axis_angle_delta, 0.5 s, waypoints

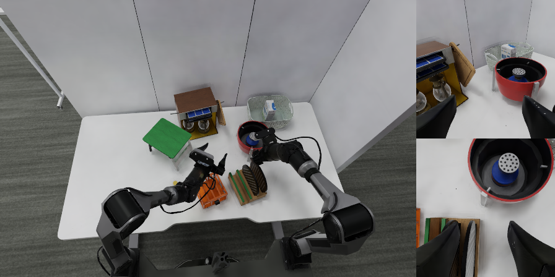R 335 -215 167, 44 16 -88, 35 -94 0, 56. L 348 -35 178, 81 -53 -25, -56 -82 -6, 77. Camera -97 25 1035, 51 -4 -86, -6 -100 0

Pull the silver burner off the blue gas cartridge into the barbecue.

right position: 9.2 -1.6 -1.9; rotation: 0.31 -0.87 0.38 6.4; gripper: 5.6
left position: 0.0 0.0 0.0; gripper: 7.8
